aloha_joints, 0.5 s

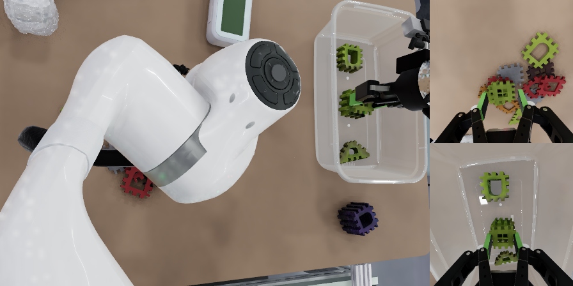R joints 135 -21 -128 -116 -21 129 26, 590 -366 58, 1 0 -100, -10 -100 0, 47. L joints -24 27 -12 -99 12 122 60, 545 53 34, 1 11 -99, -98 18 1, 63. Camera 446 214 721, 8 -36 -93, -2 -93 36
[-0.424, 0.477, -0.208, -1.727, 0.217, 2.132, 1.045, 0.72, 2.354, -0.372, -2.237, -2.029, -0.373, 2.257, 0.458, 0.54]

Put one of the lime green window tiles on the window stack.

[-0.424, 0.486, -0.205, -1.738, 0.221, 2.156, 1.044, 0.72, 2.365, -0.399, -2.250, -2.038, -0.404, 2.282, 0.478, 0.08]
